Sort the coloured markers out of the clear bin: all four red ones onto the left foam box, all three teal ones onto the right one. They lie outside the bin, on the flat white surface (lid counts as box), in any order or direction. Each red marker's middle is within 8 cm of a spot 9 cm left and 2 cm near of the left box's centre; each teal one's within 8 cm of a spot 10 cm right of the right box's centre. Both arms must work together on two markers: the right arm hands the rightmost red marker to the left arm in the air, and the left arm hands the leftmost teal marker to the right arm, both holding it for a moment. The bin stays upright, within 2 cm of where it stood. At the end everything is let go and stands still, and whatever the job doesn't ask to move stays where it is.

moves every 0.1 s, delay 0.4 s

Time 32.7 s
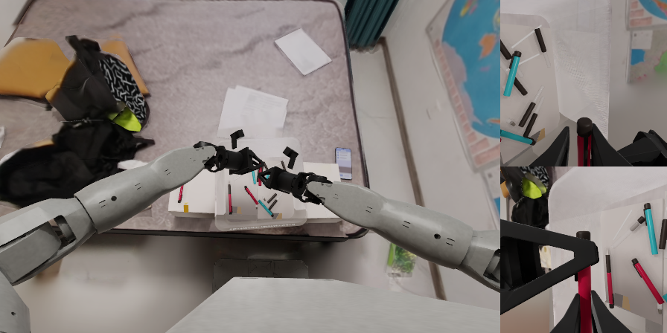C569 R507695318432561541567574501009e629624239 L509696327579560511561421497013e397619250 E500568

L499498502
L499498502
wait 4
R500499500500500500523
R499499500500500501523
R500499500500500500518
L502498498
L501498498
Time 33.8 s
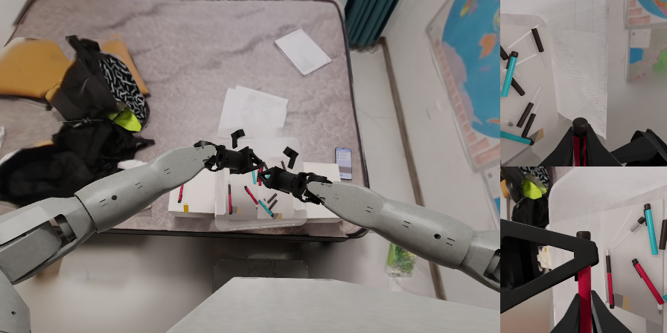C569 R507695318432561541567574501011e629624239 L510695327579560511561420497009e397619250 E500568

L501498498
L501499498
R506493496 L501499499
R512487492 L501499499
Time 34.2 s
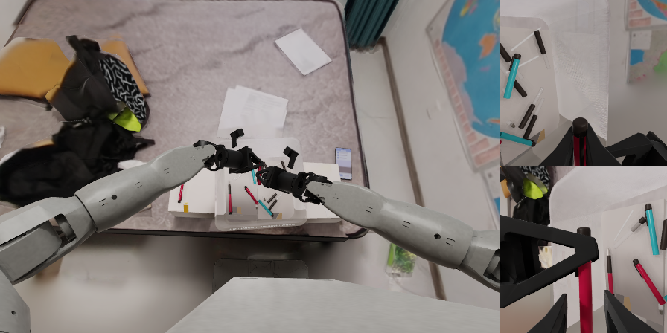C569 R507695318432561541567574501030e629624239 L509696328579560511561421497009e397619250 E500568

R517490487500496496500
R520496485499492492500
R513504490500489489500 L493493498
R504508496501487487500 L486488497
R499509499501487487500 L474485497501499502492
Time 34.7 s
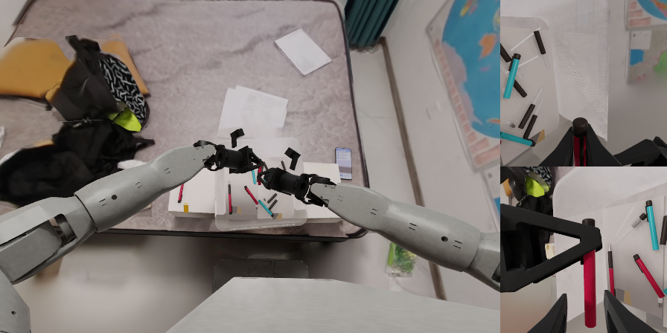C569 R509693315432561540567574501030e632623238 L509696328579560511561421497009e397619250 E500568

R495508500502488490500 L462486499501498505492
R496505501502491493500e491502509 L466490498500498505492
R499507500502493492500 L467496498501498506492
R498510496501492491500 L465500497501498509492
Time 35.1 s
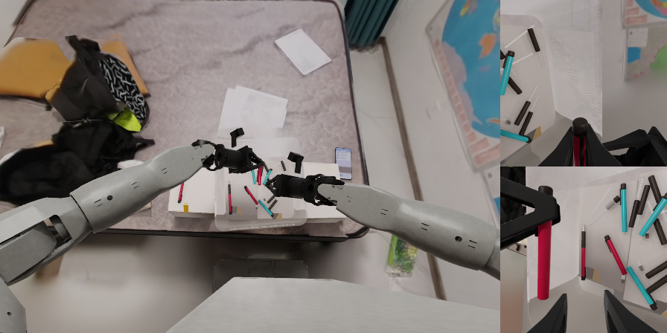C569 R515697310438573528578562511030e635619240 L508692327580560511560420496009e395617249 E500568

R497508497501491492500 L463500496501498510492
R497503501502494495500 L474499498501498506492
R498503503503495495500 L471501499501498507492
R500507500502493492500 L466502498501498510492
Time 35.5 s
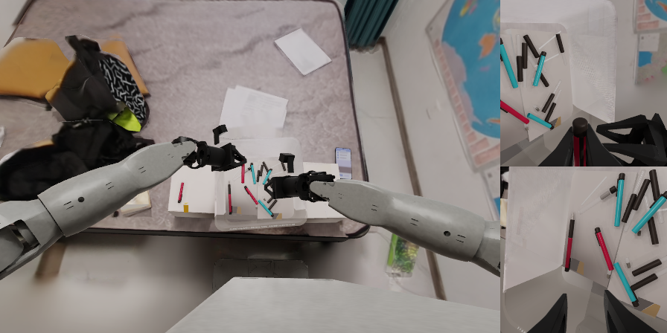C569 R515701308444580522583551523030e632619244 L494689327574566514567426496009e386611246 E500568

R499509497502491491500 L463501497502498511492
R496502501502494495500 L473501499502498507492
R497503502503494495500 L472505499501498508492
R499507500503492493500 L467509497500498510492
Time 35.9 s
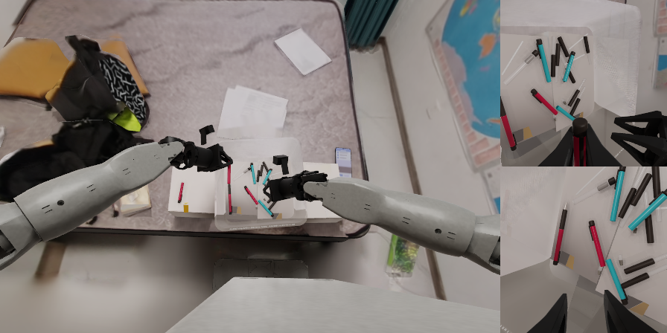C569 R514704307450585518585543532030e630620247 L483690326566574517575434497009e381606243 E500568

R499509499503491491500 L464510496501499511492e493494489
R497503501502495495500 L475507497501499508492e496497491
R496503501503495495500 L476513495499499508492
R499507499504492493500 L473518495499500511492
